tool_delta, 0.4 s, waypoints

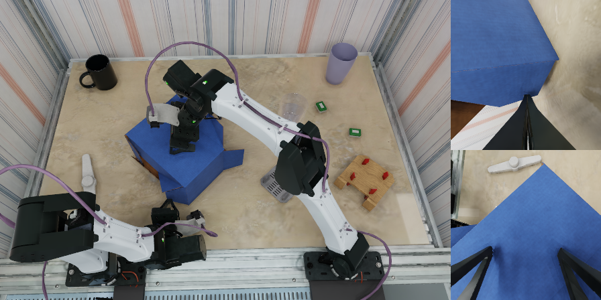R -144 777 483, -50 87 -3, -6 0 100, 90. L -163 887 340, -6 39 92, 0 92 -39, 0. Camera 936, -1 87 50, 100 1 0

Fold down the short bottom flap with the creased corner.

R489498510502496501501 L513491512501503495500
